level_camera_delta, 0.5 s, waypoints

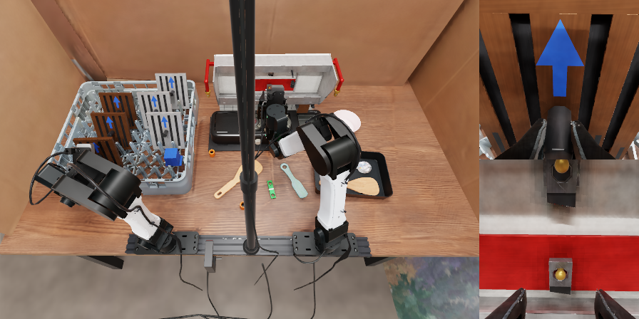R 107 684 692, 0 2 100, 100 -1 0, 42. L -492 757 457, -8 46 88, 100 5 6, 16. Camera 880, 0 86 52, 100 1 0

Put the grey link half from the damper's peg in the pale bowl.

R500498519500500500501 L512506502501505496484
